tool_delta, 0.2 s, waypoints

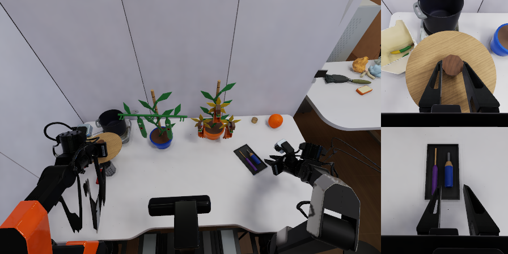R 330 721 416, -38 64 66, 87 0 50, 30. L -364 623 432, -3 58 81, 100 -1 4, 29. Camera 814, -1 77 64, 100 1 0

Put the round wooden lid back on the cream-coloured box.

R500500500500500500499 L513465513505501497487
